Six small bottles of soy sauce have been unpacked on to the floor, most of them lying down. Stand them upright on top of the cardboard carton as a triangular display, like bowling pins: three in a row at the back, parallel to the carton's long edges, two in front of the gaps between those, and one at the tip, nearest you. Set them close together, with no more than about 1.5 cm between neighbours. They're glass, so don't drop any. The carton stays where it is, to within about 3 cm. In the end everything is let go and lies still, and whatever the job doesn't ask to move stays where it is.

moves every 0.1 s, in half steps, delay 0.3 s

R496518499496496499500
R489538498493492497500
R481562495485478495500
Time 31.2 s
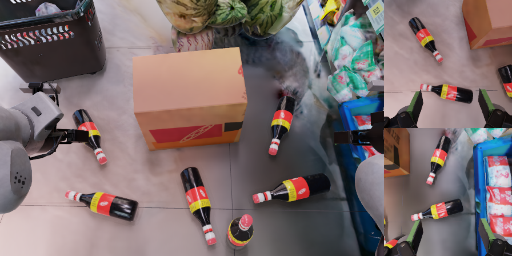C559 R597655335500588547600502498088e579608187 L418654341503589546600498497088e430608192

R475578494477466496500
R471586497471456495500
R473588497464448494500
R475590496464444492500
R477588498461442489500
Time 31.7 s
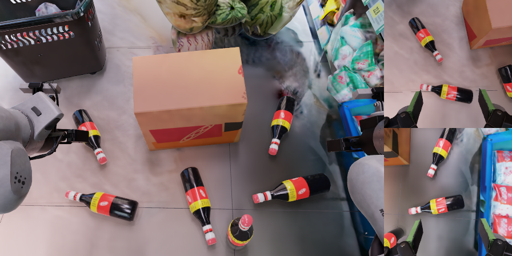C559 R594665334496592538599500510088e582604191 L418654341503589546600498497088e430608192

R479586498463442486500
R480584500465442484500
R482582499466442480500
R484582499466442478500
R484578501467442475500
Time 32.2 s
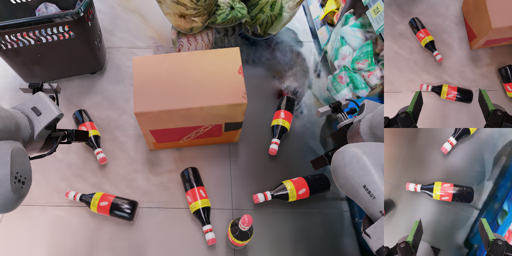C559 R588683332493599515590500544088e589594205 L418654341503589546600498497088e430608192

R484576501469442473500
R484570503472442470500
R485568505474442470500
R485564509478442467500
R488560510482442467500
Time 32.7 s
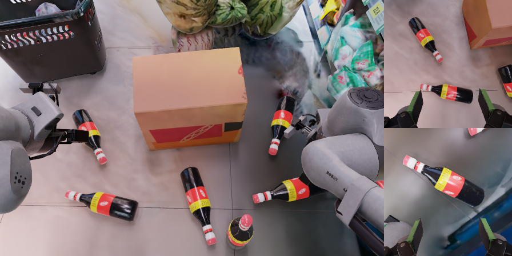C559 R583700330507600493566500575088e590585225 L418654341503589546600498497088e430608192

R488556512484440466500
R488554512486440466500
R490550512488438470500
R490548512493438471500
R492544512496436476500
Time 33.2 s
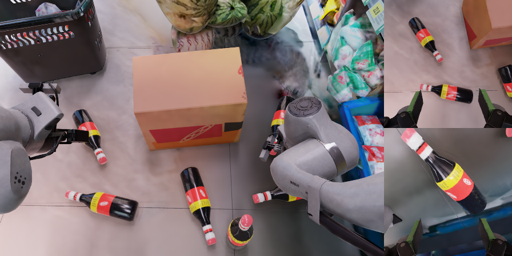C559 R580712329531594489535500594088e585582240 L418654341503589546600498497088e430608192

R491544508497434482500
R494542503498438490500
R498540500499442494500
R504534499502454498500
R508530499502466498500
